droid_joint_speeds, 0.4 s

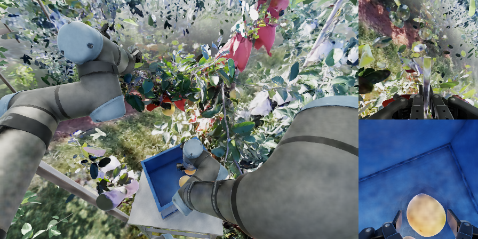R joints -39 -117 -127 -19 84 39, 440 42 946, 17 4 -98, 21 -98 0, 77. L joints -69 -76 -109 -35 75 -41, 589 265 1457, 78 3 -62, 52 -59 62, 10. Camera 66 30 1755, 67 10 -73, 11 -99 -4

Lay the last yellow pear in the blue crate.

[0.01, 0.07, -0.01, -0.07, 0.00, 0.01, 0.12, 0.00, 0.00, 0.00, 0.00, 0.00, 0.00, 1.00]
